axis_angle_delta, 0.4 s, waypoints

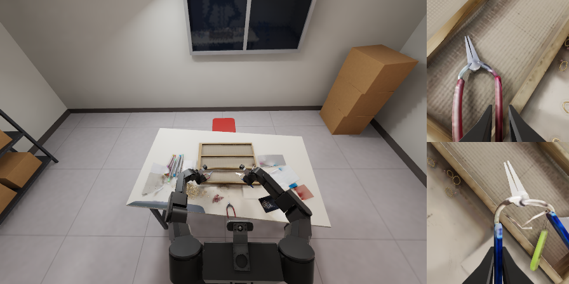R 537 -113 87, 22 32 -92, 72 -69 -7, 8. L 584 180 36, 26 -54 -80, -82 -56 12, 17. Camera -122 73 1216, 68 3 -74, 1 -100 -3

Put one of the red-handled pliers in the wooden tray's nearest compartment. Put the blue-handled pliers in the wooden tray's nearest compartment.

right position: 5.1 7.8 -2.6; rotation: 0.53 -0.20 0.83 6.4; gripper: 0.0
left position: -2.0 2.1 5.0; rotation: -0.46 -0.58 -0.67 1.6; gripper: 5.0
